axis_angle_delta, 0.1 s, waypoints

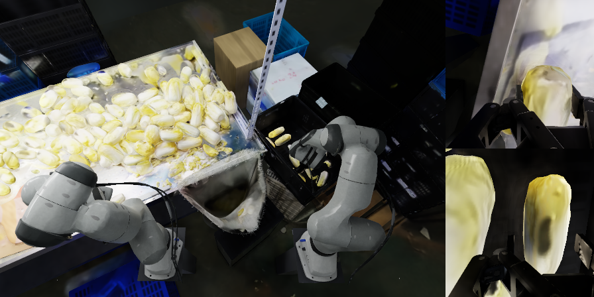R 447 -382 -180, -14 22 -97, -54 80 26, 72. L 179 662 19, 0 0 -100, 73 68 -1, 52. Camera -174 44 1228, 50 3 -87, 1 -100 -3

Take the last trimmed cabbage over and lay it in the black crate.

right position: 0.0 0.0 7.0; rotation: -0.17 0.90 -0.39 0.2; gripper: 7.2
left position: 0.0 0.0 3.0; rotation: -0.18 -0.88 0.43 0.1; gripper: 1.2
